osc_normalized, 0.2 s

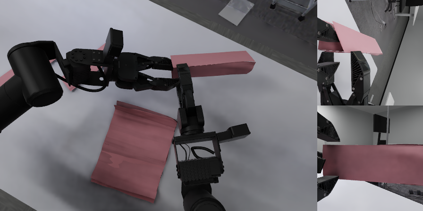R 463 -19 179, 80 56 -21, -17 -12 -98, 67. L 455 -6 174, 47 -82 -32, -82 -54 20, 41. Camera 270 -54 748, 15 8 -98, 47 -88 0

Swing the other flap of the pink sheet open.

[0.000, 0.003, -0.001, 0.000, 0.000, 0.000, -0.04, -0.005, 0.001, -0.001, 0.043, 0.055, 0.013, 1.00]
